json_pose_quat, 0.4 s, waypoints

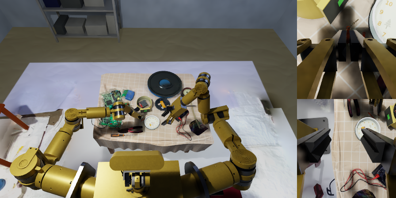R 375 -149 271, 3 40 -91, 100 -7 0, 50. L 536 4 27, 27 -35 -89, -74 -67 4, 5. Camera -143 -17 1248, 57 -3 -82, -2 -100 2
{"right": {"position": [0.375, -0.149, 0.271], "rotation": [0.143, -0.716, -0.666, -0.150], "gripper": 0.050}, "left": {"position": [0.536, 0.004, 0.027], "rotation": [0.111, 0.892, -0.390, 0.202], "gripper": 0.005}}

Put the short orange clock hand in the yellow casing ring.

{"right": {"rotation": [0.143, -0.716, -0.667, -0.150], "gripper": 0.051}, "left": {"position": [0.531, 0.010, 0.027], "rotation": [0.110, 0.893, -0.388, 0.201], "gripper": 0.004}}
